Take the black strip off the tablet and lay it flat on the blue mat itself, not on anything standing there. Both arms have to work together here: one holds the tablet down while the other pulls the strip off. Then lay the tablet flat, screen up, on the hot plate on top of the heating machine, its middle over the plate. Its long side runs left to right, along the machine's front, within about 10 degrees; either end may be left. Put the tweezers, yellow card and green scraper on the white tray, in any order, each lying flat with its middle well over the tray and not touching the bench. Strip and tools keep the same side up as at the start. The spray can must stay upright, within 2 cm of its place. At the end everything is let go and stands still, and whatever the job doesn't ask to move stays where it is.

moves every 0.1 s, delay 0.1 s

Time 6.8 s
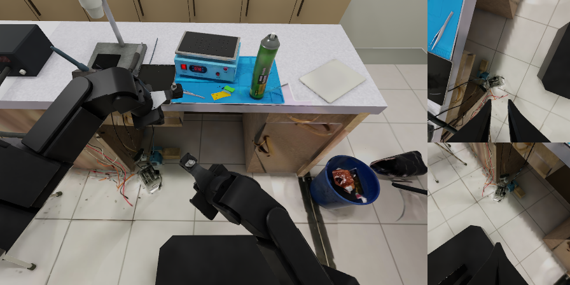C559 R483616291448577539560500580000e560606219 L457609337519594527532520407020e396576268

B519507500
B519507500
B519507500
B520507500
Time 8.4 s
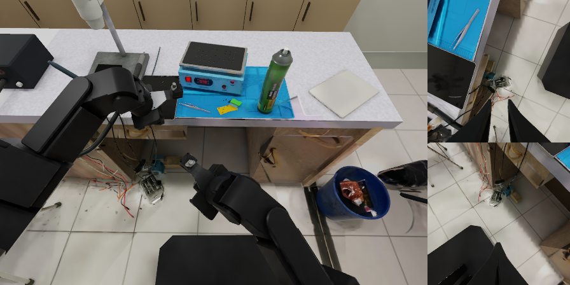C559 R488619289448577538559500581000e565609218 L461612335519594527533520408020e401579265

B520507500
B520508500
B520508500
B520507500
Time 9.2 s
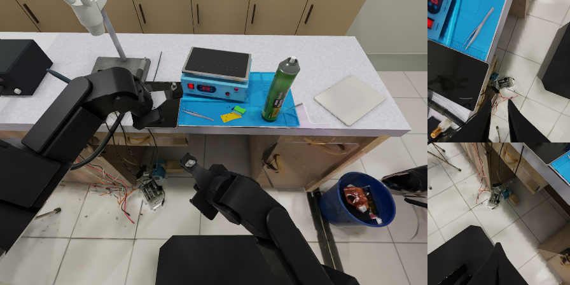C560 R489618290449577539560500580000e566608217 L463611336519594527532520407020e402578267

B519507500
B519507500
B519507500
B520507500
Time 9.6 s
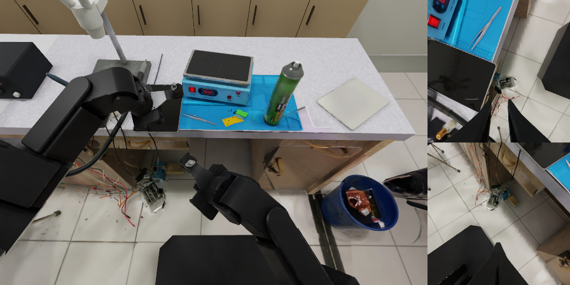C560 R488620286448577538559500581000e565610215 L461613331519594528533520408020e401580261

B520507500
B520507500
B520507500
B520507500
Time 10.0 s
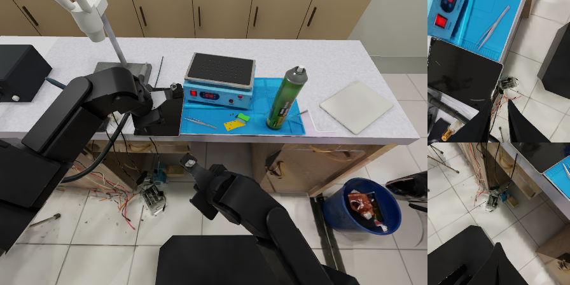C560 R487620288448577538559500581000e564610216 L461613333519594527533520408020e400580264

B520507501
B520507500
B520507500
B519507500
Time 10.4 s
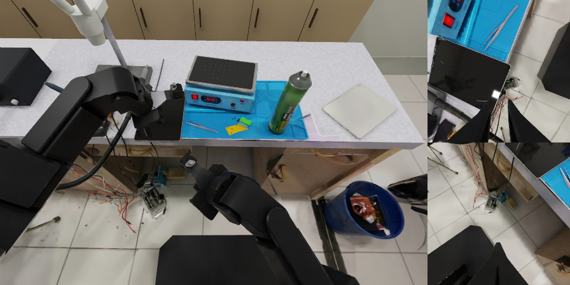C559 R489616288449577539560500580000e565606216 L463608335519594527531520407020e401576266

B519507500
B519507500
B520507500
B520507500
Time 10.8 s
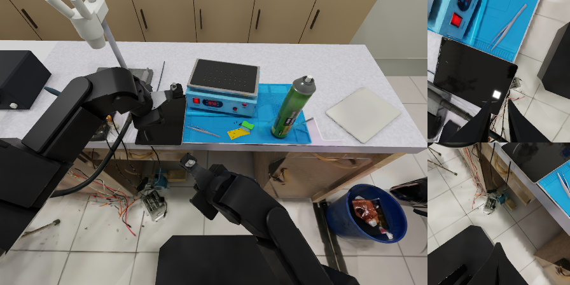C559 R491619290448577538559500581000e568609219 L464612336519594527533520408020e404579266

B520507500
B520507500
B520507500
B520507500
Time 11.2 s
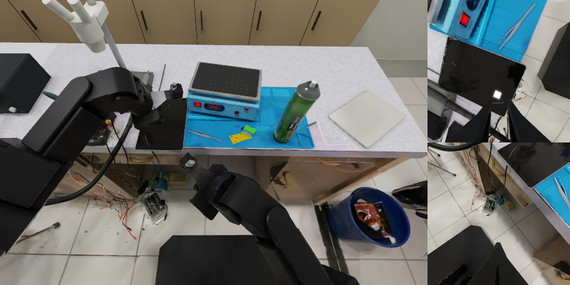C560 R495619289448577538559500581000e572609218 L468612335519594527533520408020e407579265

B520507500
B519507500
B519507500
B519507500
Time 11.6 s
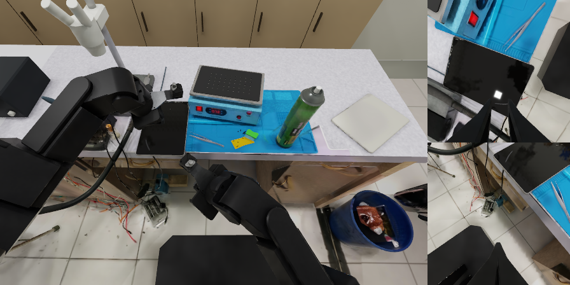C560 R489618292449577539560500580000e566608220 L463611338519594527532520407020e402578269

B520507500
B520507500
B520507500
B520507500
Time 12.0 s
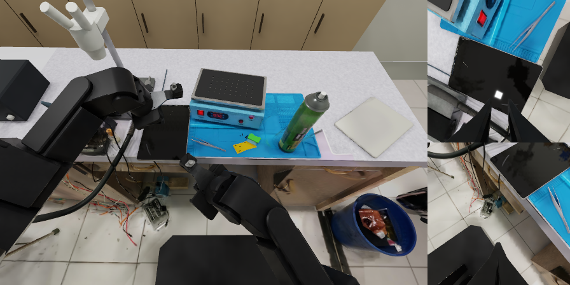C560 R489618291448577538559500581000e566609219 L463611337519594527533520408020e402579267

B520507500
B520507500
B520507500
B519507500
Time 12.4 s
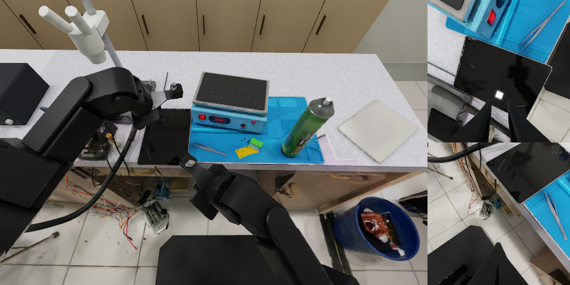C560 R489622291448577538559500581000e566612220 L462615337519594527533520408020e402583267

B519507500
B519507500
B520507500
B520507500
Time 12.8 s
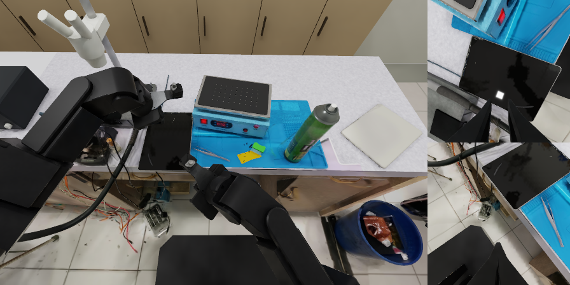C560 R486617287448577538559500581000e563607216 L459610333519594527533520408020e399577263

B520507500
B520507500
B520507500
B520507500
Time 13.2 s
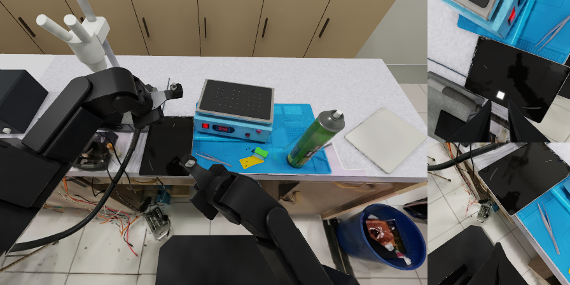C560 R490618289448577538558500581000e567608218 L462611335519594528533520408020e402578265

B520507500
B519507500
B519507500
B519507500
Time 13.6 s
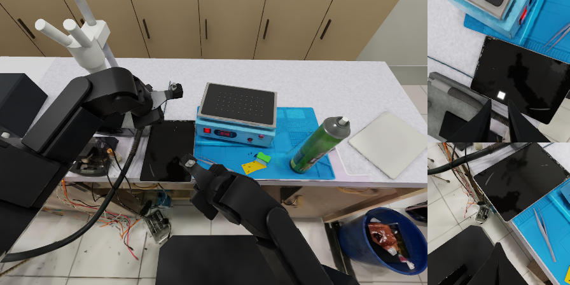C560 R489620288448577538559500580000e566610217 L463613334519594527532520408020e402580265

B520507500
B520507500
B520507500
B520508500
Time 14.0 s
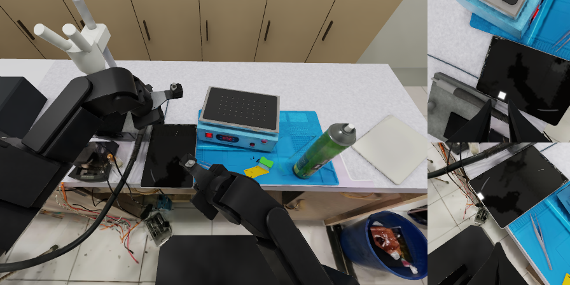C560 R488623288448577538559500581000e564613216 L461616334519594527532520408020e400583264

B515506500
B510504500
B506503500
hold
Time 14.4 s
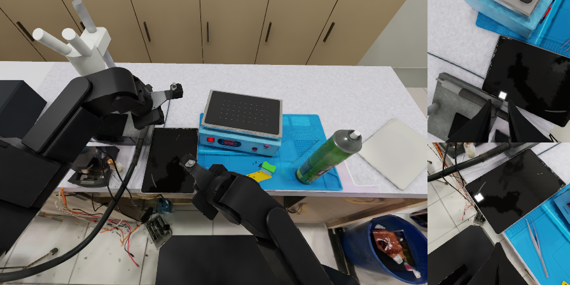C560 R488619288448577538559500581000e564610216 L461612334519594527532520408020e400580264

hold
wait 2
R491507508 L499506503499502500500
R481513514 L498513506498503501500
R468524524499499499500 L495523511497504502500e497486515
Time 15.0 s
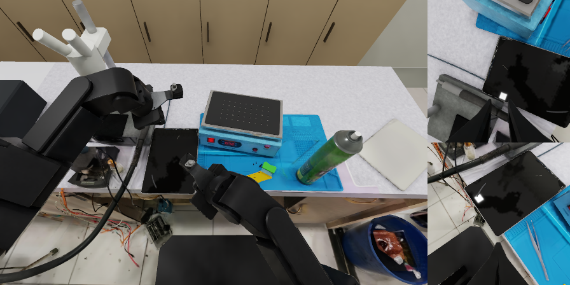C560 R486622289449577539559499580000e563610219 L461614334520594526530519407020e400578265

R457526530e474502541 L496528514496505502500e499485519
R456534532e475500546 L488534516495506506500
R458539530499498497500 L489537518494506505500
R468540520497499497500 L494537516493506504500
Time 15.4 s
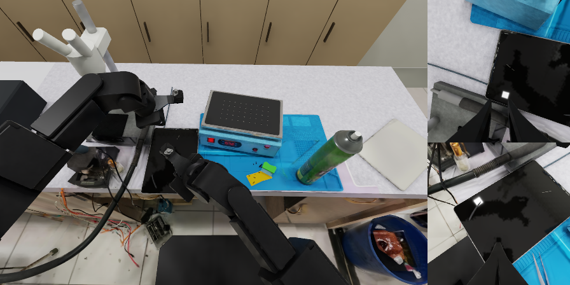C560 R470632302448575539559499581000e555610231 L458625340519596520520516403020e402574272

R476536513497499498500 L500533517493505503500
R489530506e500497521 L501528514495503502500
R494526504e505497520 L501525512497501502500
R496517502 L503521507497501501500
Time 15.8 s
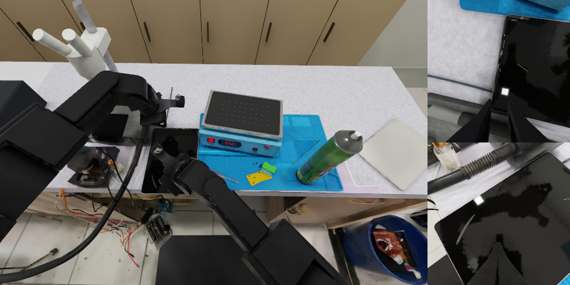C560 R463642305447576538558500581000e551609238 L457635346517597514514512402020e407572279

R501516503 L504517506
R501509502 L504509505
R501504502e503499507 L504505501
R501504502e503499507 L505502500
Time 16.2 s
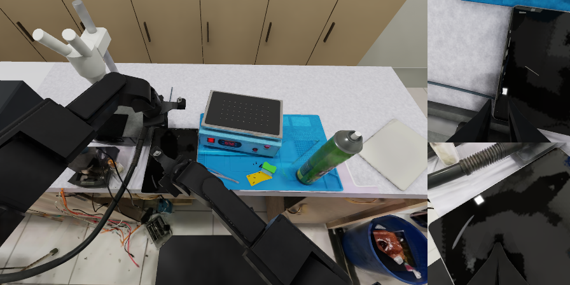C560 R463645305448576538559500581000e551609241 L457639348517598512514510402020e409572282

R501504502 L505502500
R502504501 L505502500
R501504501 L505502500
R501504501 L505501500
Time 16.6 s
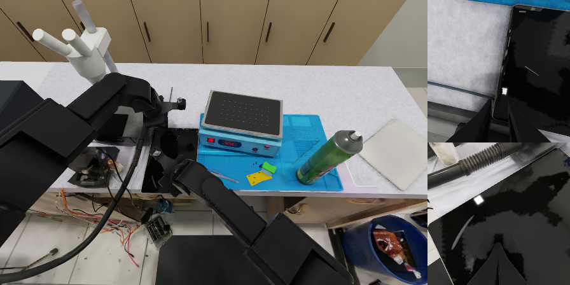C560 R463645306448576538558500581000e552608242 L458640348517598512514510401020e410572282

R501504501 L502500500
R501504500
R502504500
R502504500
R501506500 L501507501
R501508500 L503513502
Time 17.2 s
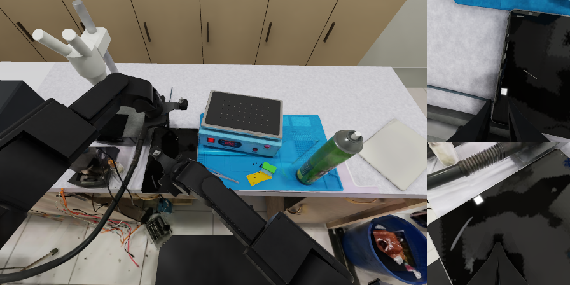C560 R463645306447576538558500581000e552608242 L458640348517598513513511401020e411572283

R502508499 L504515500
R502508498e506499507 L503513499500501500500
R503508498e507498509 L500510500
R503508497 L500508499
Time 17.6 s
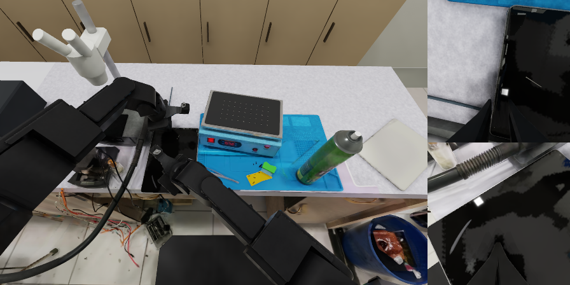C560 R462645307447576538558500581000e552608244 L459645348517598512512510401020e412572284

R504508497 L500505499
R504508497 L500506497
R504508497 L500505497
R504508497 L500505497
R504508497 L500505497
R504508497 L500505497
R504508497 L500504499
R504508497 L500504499
R504508497 L500504498
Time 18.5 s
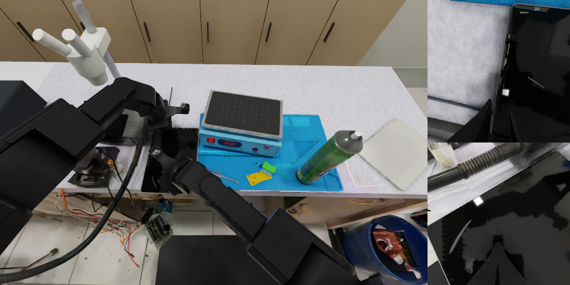C560 R462645307447576538558500581000e553608245 L459645349517598513512511401020e413572284

R504508497 L500504498
R504508497 L500504498497499500490
R504508497 L500504498495499500490
R504508497 L500504498493499499492
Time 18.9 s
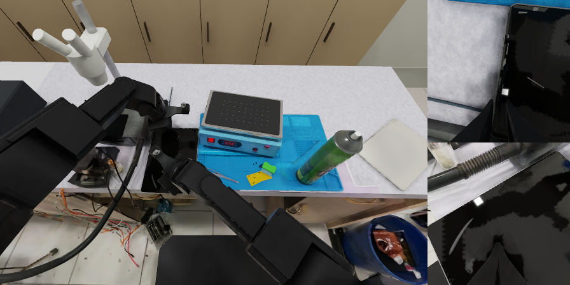C560 R462645307447576538558500581000e553608245 L459645349517598510511508401009e414571285

R504508496 L500504498491499499500
R504508496 L499504498494498500493
R504508496 L500504499498498500495
R504508496 L500503497
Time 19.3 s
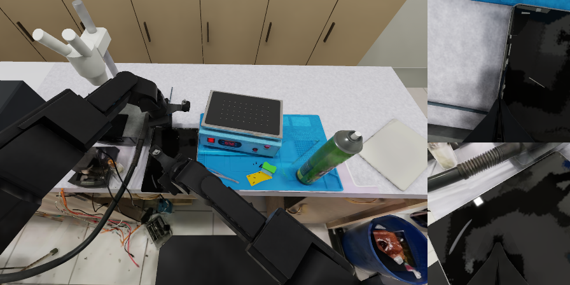C560 R462645307447576538558500581000e553608245 L459645349517599504512502401002e416570288

R504508497 L499503497
R504508496 L499503497
R504508496 L499497496501500499498
R504508497 L499492497503500500498
R504508496 L501486497505500500498
R504508496 L500479500507500499498
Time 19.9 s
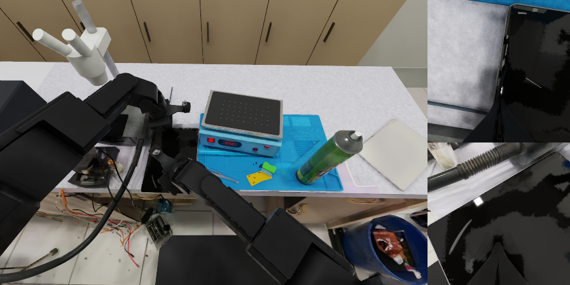C560 R462645307447576538558500581000e553608245 L459644347515599506512504401002e415571286

R504508496 L501478502507501498498
R504508496 L501481502506501498498
R504508496 L502488501504500499498
R504508496 L501493500
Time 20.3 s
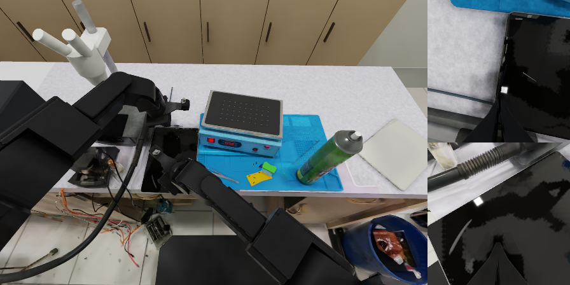C560 R462645307447576538558500581000e553608245 L459639348515598512512510401002e412572283

R504508496 L500495501
R504508496 L499496501
R504508496 L499495502
R504508497 L498495502
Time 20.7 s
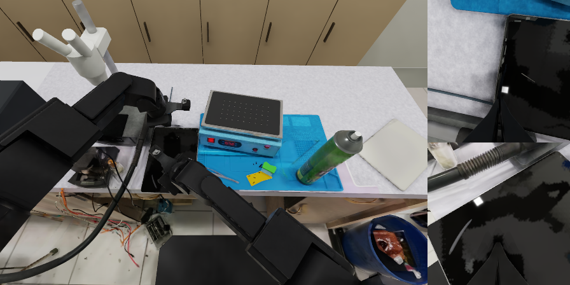C560 R462645307447576538558500581000e553608245 L460639348515598512512511401002e411572283

R504508496 L499496501
R504508496 L499498500
R504508496
R504508496
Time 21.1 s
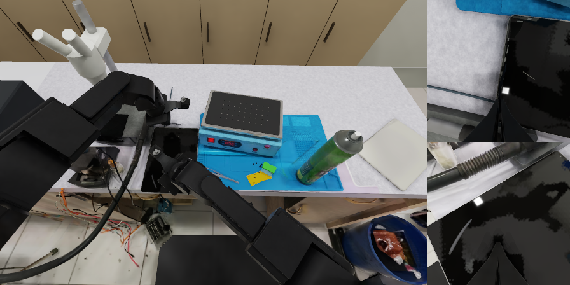C560 R462645307447576538558500581000e553608245 L459638348516598513512511401002e411572283

R504508496
R504508496
R505510493
R506512490
R506511489
R505510486
R505511481e510502494
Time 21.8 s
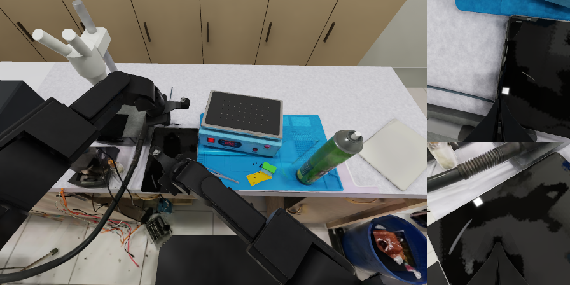C560 R462645307447575539559499581000e554608245 L459638348516598513512511401002e411572283

R505511476e511502492
R504511474498498499500
R503510473497499499500
R503511472497499499500
